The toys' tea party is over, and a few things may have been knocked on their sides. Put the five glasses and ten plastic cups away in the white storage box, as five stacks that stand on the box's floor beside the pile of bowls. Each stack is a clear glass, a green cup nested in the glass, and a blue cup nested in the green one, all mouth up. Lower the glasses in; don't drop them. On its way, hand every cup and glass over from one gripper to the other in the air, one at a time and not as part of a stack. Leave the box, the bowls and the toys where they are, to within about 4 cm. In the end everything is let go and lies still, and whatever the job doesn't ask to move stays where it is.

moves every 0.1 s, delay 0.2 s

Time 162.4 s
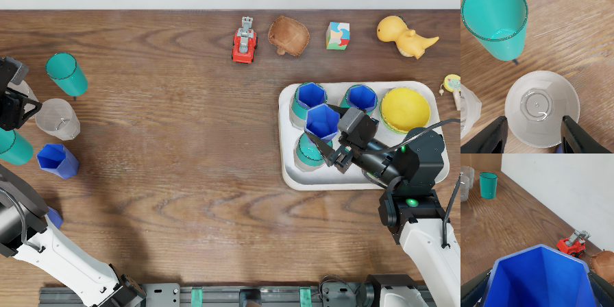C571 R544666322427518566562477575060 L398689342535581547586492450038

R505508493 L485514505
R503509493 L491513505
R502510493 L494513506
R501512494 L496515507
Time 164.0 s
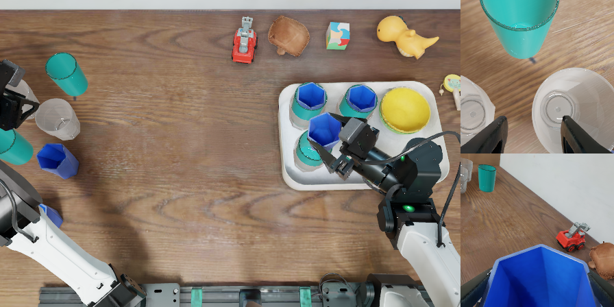C571 R546672320428518567562475574060 L393697345536580549587491451038

hold
R500498499
R500498500
hold
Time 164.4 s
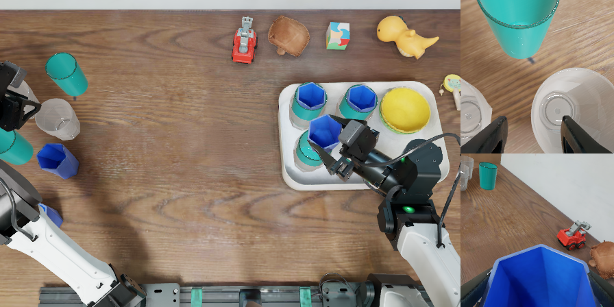C571 R547673320428519566562474574060 L393698345537579549586490450038

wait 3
R498500501 L502509501
R495502501499500499490 L504518503
R496506501 L508521504
R497509502 L508520505
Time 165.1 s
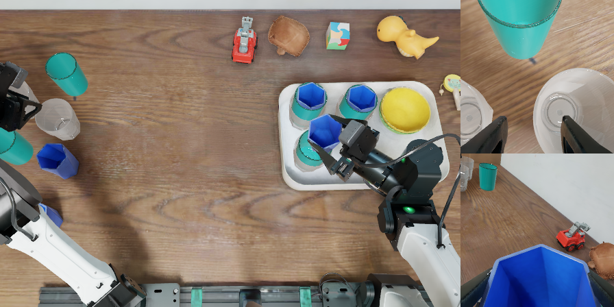C571 R547673319428518567562474574060 L393700346536579549586491450038

R497513502 L507516506
R498517502 L506515506
R497518500497500500490 L504509504
R496515499 L502504501
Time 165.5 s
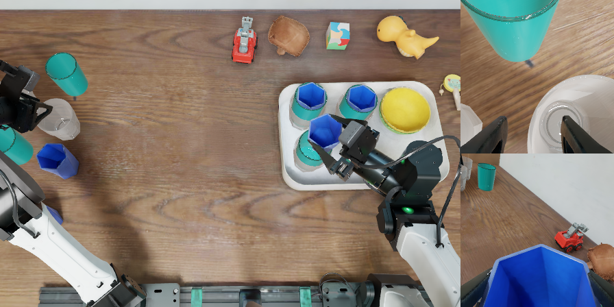C571 R547673320428517567562473574060 L396707348537579549586491450038

R494512497
R491509495 L498499499
R491508495496501501490 L498500499
R493505496495501502490 L498500499
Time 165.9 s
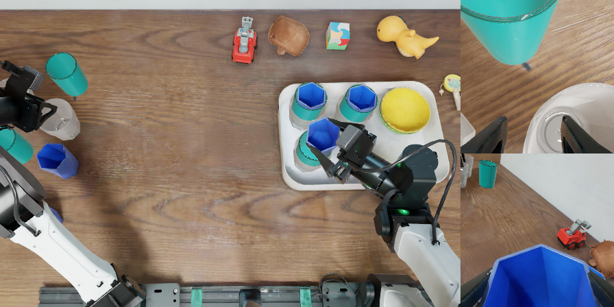C571 R546676319428518567561473574060 L397709349538579549586490450038

R498504500493502505490 L498499499
R502505504490502507490 L498499499
R505508508487502509490 L498499499
R506510511485501511490
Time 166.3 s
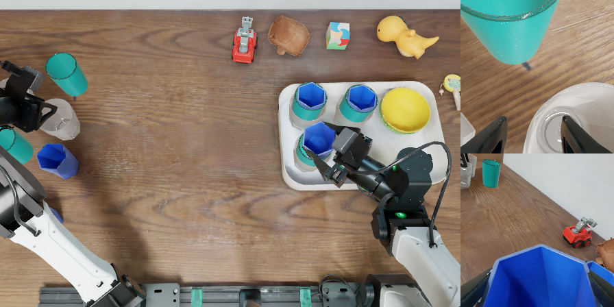C571 R545677318427518566562475575060 L397709349538579549586490450038

R508507513485500512490 L499499500500500500462
R508502514485499513490 L499499500500500500462
R504497511490499510490 L498498500500500500486
R501495508494499507490 L499499499500500500490
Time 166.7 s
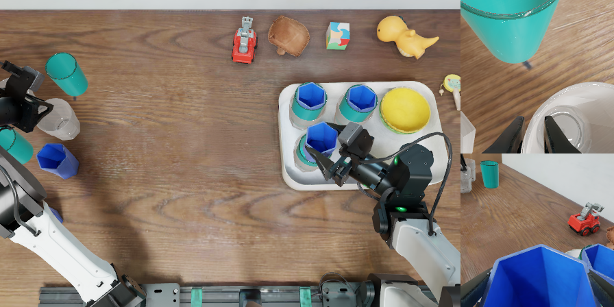C571 R547682320427521565565492576060 L397709349537579548586490450013

R499495506497499504490 L499498500500500500490
R499496506 L499499500500500500490
R499496506 L498485500
R500496506 L497472500
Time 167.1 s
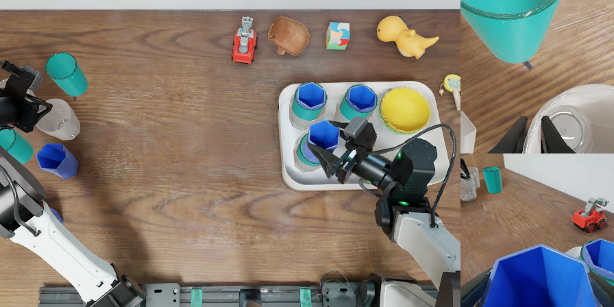C571 R548682321425521563565501576060 L397709349537579549586490450011

R500496505 L495458504
R500498503 L494447509506500503490
L494445509506500503490
L496454507506500502490
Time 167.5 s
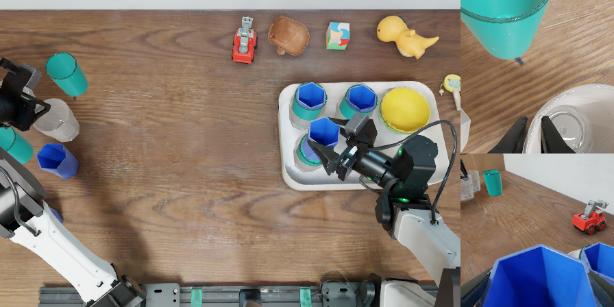C571 R548681322425520563564502577060 L397704347539581544586486451011

L496457508507501503490
L498462506506501502490
L498463506506501502490
L497468506506500502490
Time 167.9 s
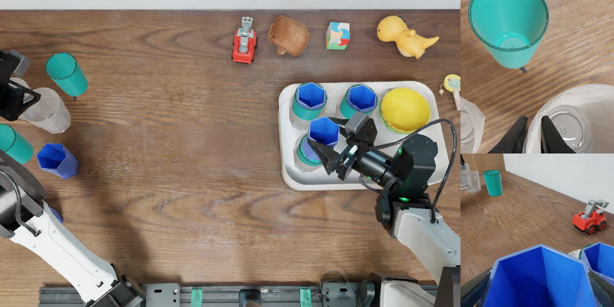C571 R548681322425520563564503576060 L397693348538581545586486451011

L498473505505500501490
L499477504504501501490
L498480505504501501490
L498483505504501501490
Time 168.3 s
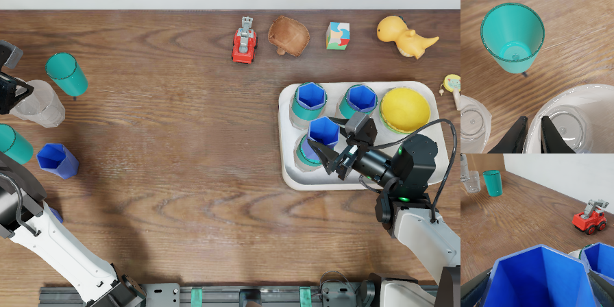C571 R548681322425520563564503576060 L396686348537581546586488451011

L499484504504500500490
L499483504504501500490
L499485504504501500490
L498488505505500501490
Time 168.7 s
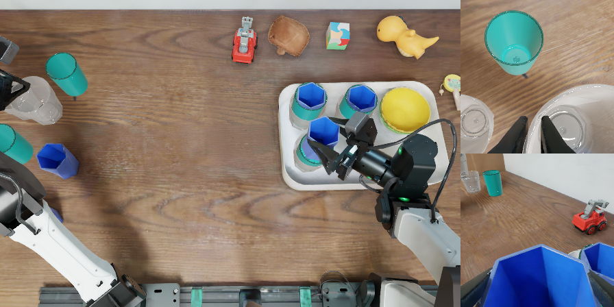C571 R548681322425520563564503576060 L396682348537581546586488451011

L499490504505500501490
L500491503504501500490
L501492501503501499490
L501491501503501500490
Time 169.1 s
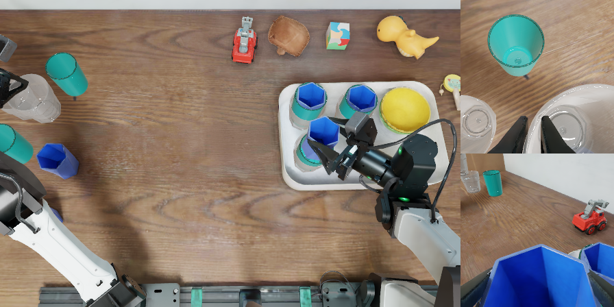C571 R548681322425520563564503576060 L396681349537581546587489451011

L500491503504500500490
L500492502503500500490
L501492501
L500493501
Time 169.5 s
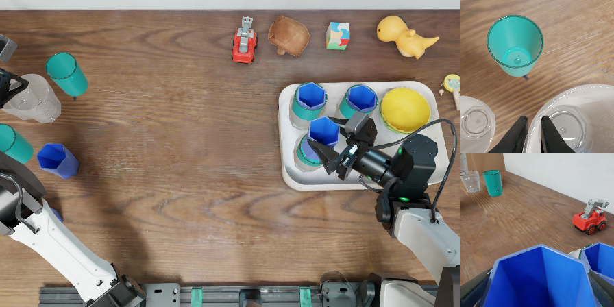C571 R548681322425520563564503576060 L396681349537580546586488451011

L499493501
L499494500
L499494500
L499495500
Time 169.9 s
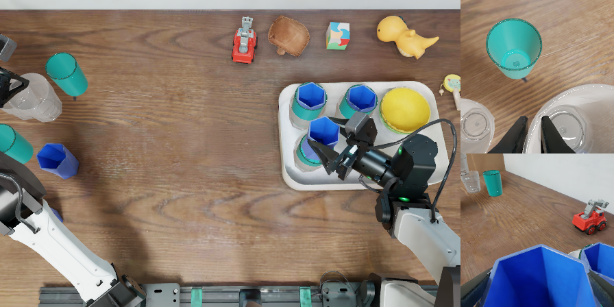C571 R548681322425520563564503576060 L397681349538580547586488451011

L499496500
L499496500
L500496500
L500496500
L500496500
L500496500
L500497500
L500498500
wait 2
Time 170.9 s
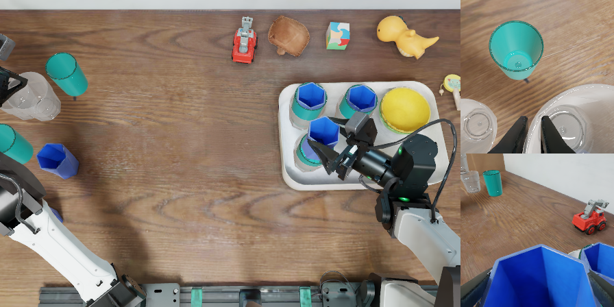C571 R548681322425520563564503576060 L396680349537579548586489451011

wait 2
R500512500 L514498498500504501490
R500525501 L528496496501507502490
R500536498 L540496492501509503490
R499543492494500500490 L548498491500511502490
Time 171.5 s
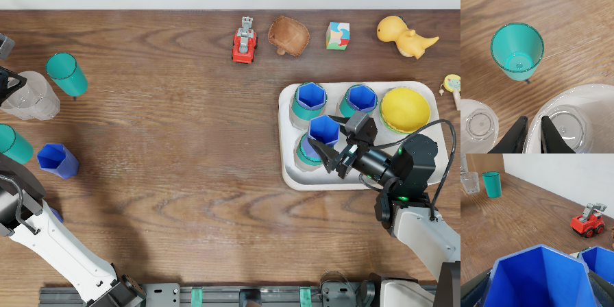C571 R548681324425518563564499577060 L397678349536579549586491450011

R499532491494500500490 L550503490498512502490
R499520492495501500490 L548507490497512502490
R499510493 L545509489497512503490
R500508493 L545508489497511503490
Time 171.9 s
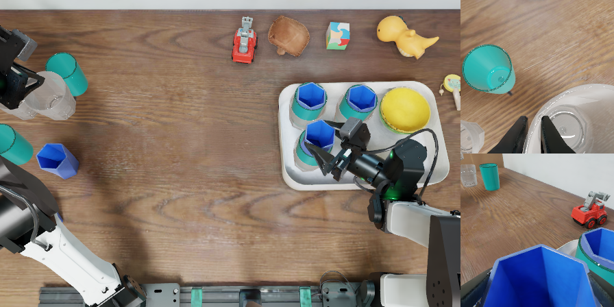C571 R548690324424518563564501577060 L410673347538579548581497442011

R500509493497501500521 L545507489498511503490
R499509493497501500521 L545507489498511503490
R500507495498501500514 L544508488497511503490
R500505497 L544509488497511504490
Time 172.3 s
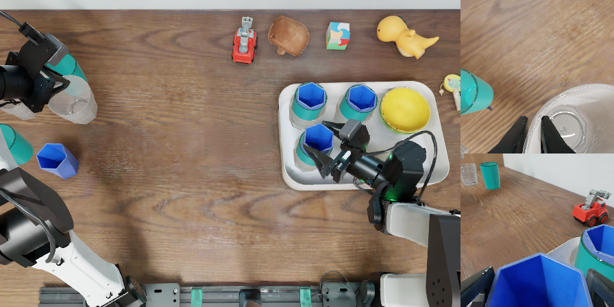C571 R548690323425519563564501577073 L424671344540579545574501433011

R506491494 L543509488497511504490
R512477490 L542509488497510504490
R511472492 L529511491496507503490
R507460492508497499500 L528512490496507503490
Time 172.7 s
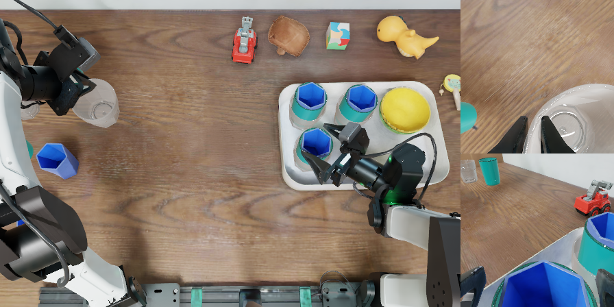C571 R549692321426522563566506575080 L438669341542580542566505425011

R505459490505495499500 L532513489495508503490
R492453490508492496500 L539512488496509504490
R477450493512489493500 L541510489496509504490
R477463495510490493500 L528511490496506503490
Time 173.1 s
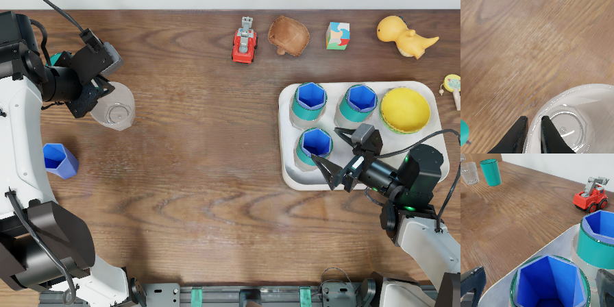C571 R552685317426525563566509574080 L448668339543581539558508419011

R471471496510490492500 L523513491495504503490
R466476497509490491500 L522515492495504503490
R459476497509489490500 L527514491495505503490
R473478500509494493500 L519514493495503502490
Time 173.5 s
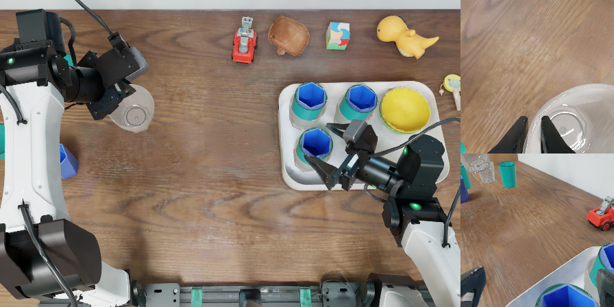C571 R544677314421527555558501582080 L458666337544582537551512415011

R474478501509494492460 L519513492495503502490
R469479499507493491460 L520513492495503503490
R460475498509490490471 L526513491495505504490
R472479501508494493490 L519514493495503503490
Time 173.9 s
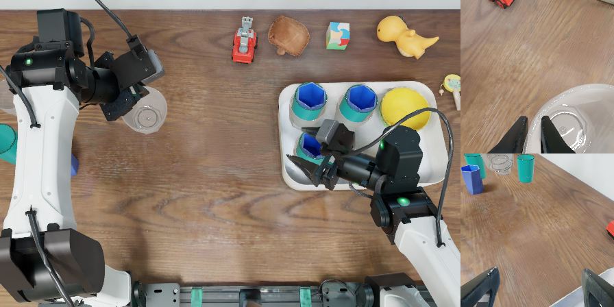C571 R534674312419533548549494587050 L465665336545582536546513412011

R473483502506494493495 L518514493495503503490
R468484500505493492500 L520514493495503504490
R459480498506491491500 L526513492495504504490
R471482500507494494500 L518512493496503503490
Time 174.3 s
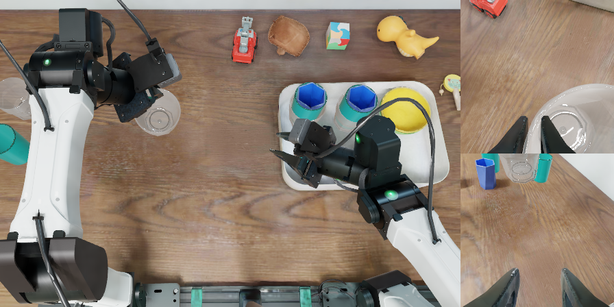C571 R523671311417539541539487591031 L472664334545583533540515410011

R472483501507494494500 L517511494496502504490
R468484499505493492500 L519511494497503504490
R461481497505491492500 L524510493497504504490
R470481500506493494500 L518510495497503504490
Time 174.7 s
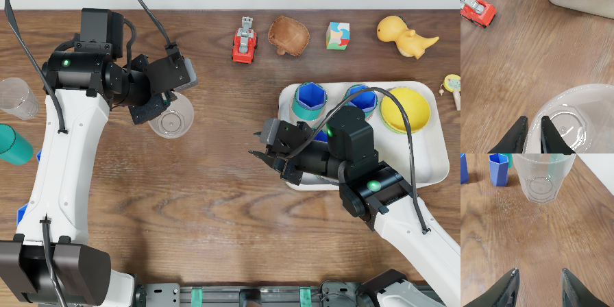C571 R513668310418545535529482594031 L478664332545584531535515408011

R475483500506494495500 L514509496497502504490
R478486499505495496500 L512509497497501504490
R477486498505494497500 L512508498497501504490
R480486498504495497500 L511507498498501504490
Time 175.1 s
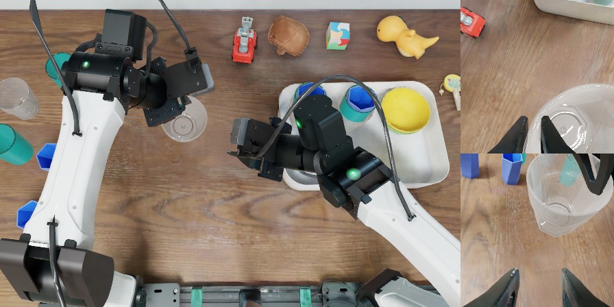C571 R503665309419551529520477595031 L485664330545585528530516406011

R483487499504496497500 L509507499498501503490
R485487499504496498500 L507507500498501503490
R487488499503496499500 L506507500498500503490
R487489498502496499500 L507507500498500503490
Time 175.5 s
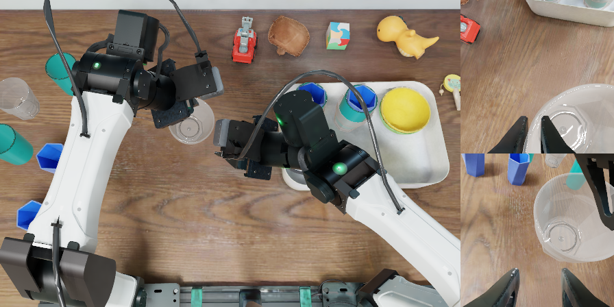C571 R498664308420554527515475596031 L488664329545585527528516405011

R486489498502496499500 L507507500498501503490
R486488497503496499500 L507507500498501503490
R489489498503497500500 L505506501498500503490
R492490498502498501500 L506507500497501502490
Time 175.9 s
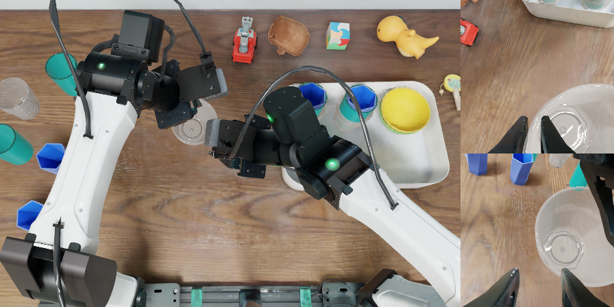C571 R495663308421556525511474596031 L489664329544585527527517405011

R495492499 L504508501497500502490
R495492499 L504508501497500502490
R495493499 L504509500497500502490
R495492499 L504509500497500502490
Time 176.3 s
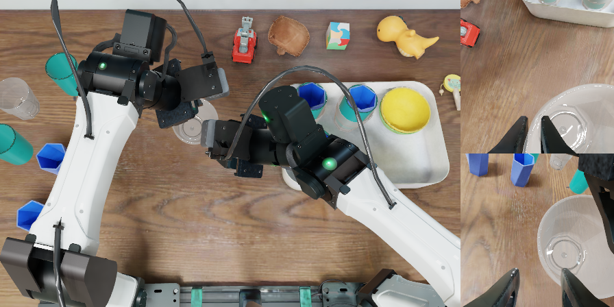C571 R494662308421556525510472596031 L490663329544585528526517405011

R496494499 L503509501497499502490
R497495499 L500509502497499502490
R498497499 L499508502497499502490
L499507502
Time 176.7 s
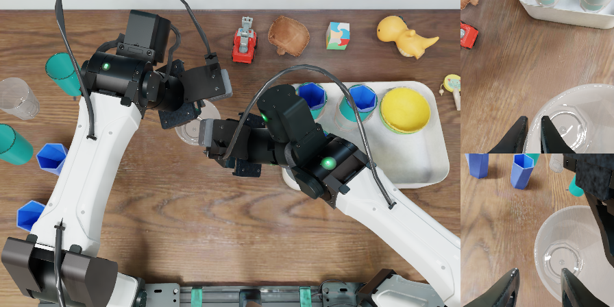C571 R493661308420555525510472595031 L491663329544586527525517405011

L500504501
hold
hold
hold
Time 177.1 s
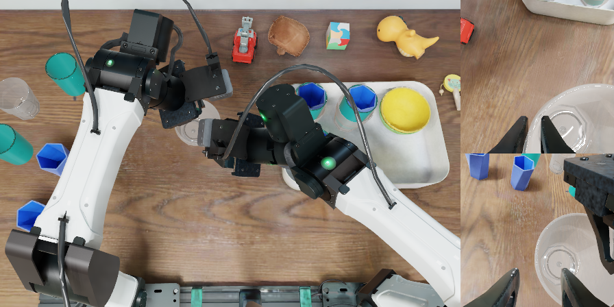C571 R493660308420555525510471595031 L490665329542587525526515405011

hold
R492506502500499502500
R483512505499499504500
R480516505498499504500
R482521502496499502500
R485520501496500500500
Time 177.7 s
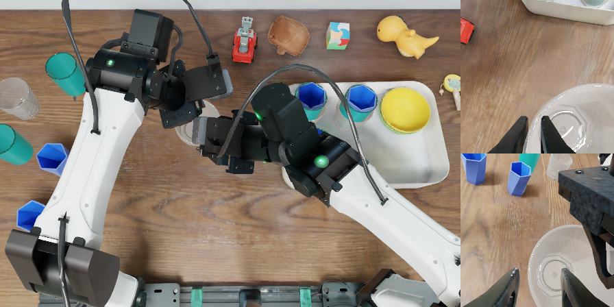C571 R489661309418552525510469595031 L491665329542587525526515405011

R485519501497500500500
R491514501
R497508501
R501504501
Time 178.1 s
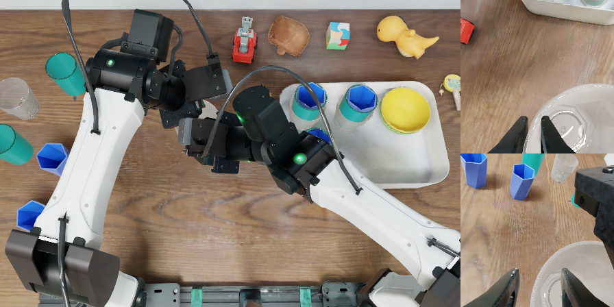C571 R483666310417552523508472596031 L491665329542587525526515405011

R501504501
R501504501
R502505500
R502506499499501499469
